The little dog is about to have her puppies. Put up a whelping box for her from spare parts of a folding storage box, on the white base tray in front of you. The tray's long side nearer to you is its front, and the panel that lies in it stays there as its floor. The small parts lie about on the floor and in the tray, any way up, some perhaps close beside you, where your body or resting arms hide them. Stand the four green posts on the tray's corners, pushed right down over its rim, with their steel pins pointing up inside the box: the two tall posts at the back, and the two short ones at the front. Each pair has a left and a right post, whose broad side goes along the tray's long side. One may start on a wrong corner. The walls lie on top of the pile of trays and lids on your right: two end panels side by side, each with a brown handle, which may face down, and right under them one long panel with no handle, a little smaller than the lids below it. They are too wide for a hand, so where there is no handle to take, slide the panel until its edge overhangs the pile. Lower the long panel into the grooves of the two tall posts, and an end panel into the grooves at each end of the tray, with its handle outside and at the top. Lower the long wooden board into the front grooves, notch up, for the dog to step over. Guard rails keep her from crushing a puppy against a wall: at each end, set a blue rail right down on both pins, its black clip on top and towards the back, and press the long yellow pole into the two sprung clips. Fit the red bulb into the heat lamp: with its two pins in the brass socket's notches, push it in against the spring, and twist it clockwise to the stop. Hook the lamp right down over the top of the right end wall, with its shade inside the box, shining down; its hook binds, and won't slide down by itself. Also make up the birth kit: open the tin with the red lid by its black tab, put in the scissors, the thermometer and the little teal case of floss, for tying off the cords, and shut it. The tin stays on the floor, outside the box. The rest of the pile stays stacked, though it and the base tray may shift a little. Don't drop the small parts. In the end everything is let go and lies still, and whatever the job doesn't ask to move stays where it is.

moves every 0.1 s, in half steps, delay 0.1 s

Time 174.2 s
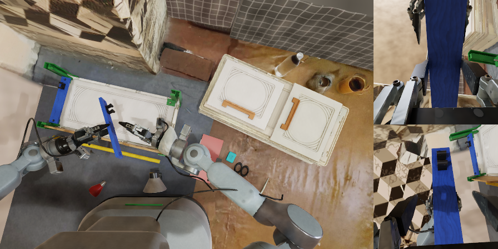C584 R436693271408513536505597478079e574651192 L429694270592504539505597478044e321634181

R467510512
R469510511
R472508509499498503500
R478506507
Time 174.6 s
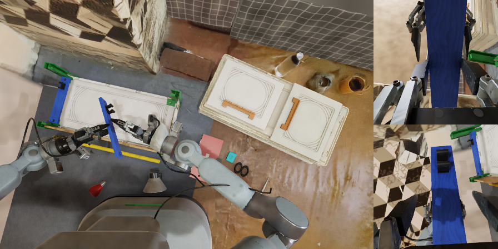C584 R429694274407513535505597478079e569657195 L429694270592504539505597478044e321634181

R489506505
R488504503
R486506504
R483504504
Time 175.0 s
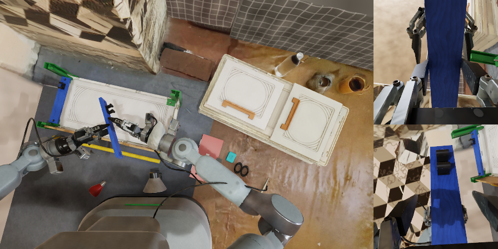C584 R426694275407512535504597478079e567659197 L429694270592504539505597478044e321634181

R486504504
R484504506
R489506502e488512496
R496504501500500500460e492508496
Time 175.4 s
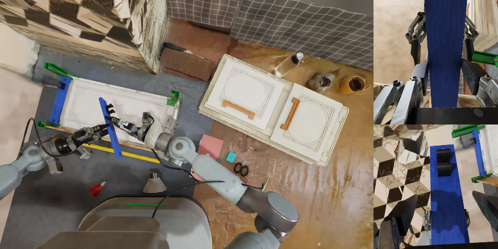C584 R424695276407512535504597478079e565661198 L429694270592504539505597478044e321634181

R498502501500500500460
R498502501500500500460
R498502501500500500460
R499500503500500500460
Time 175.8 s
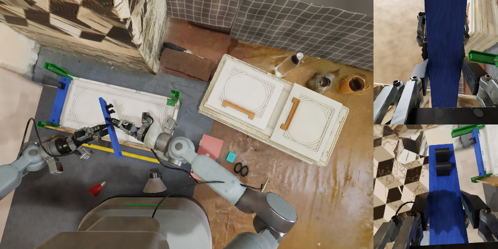C584 R424695276407512535504597478044e564661197 L429694270592504539505597478044e321634181

R499500503500500500460
R500500500500500500460
hold
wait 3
L500500500499502498524
